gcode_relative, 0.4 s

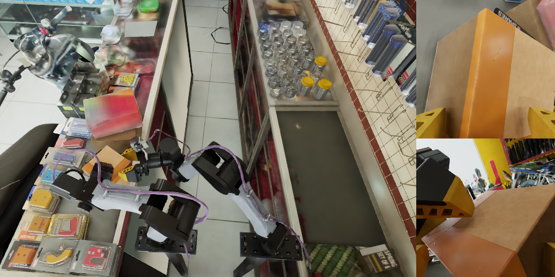R 220 353 123, -23 97 4, 90 23 -37, 87. L 168 412 127, 69 23 -69, 72 -29 62, 61. Camera -178 43 926, 55 1 -83, 5 -100 2

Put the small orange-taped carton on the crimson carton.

T1 G91 G1 X-1.4 Y-2.5 Z10.7 A0.5 B-0.6 C0.3 S86.3
T2 G91 G1 X-1.5 Y-3.9 Z5.6 A-0.7 B-0.2 C0.1 S60.4
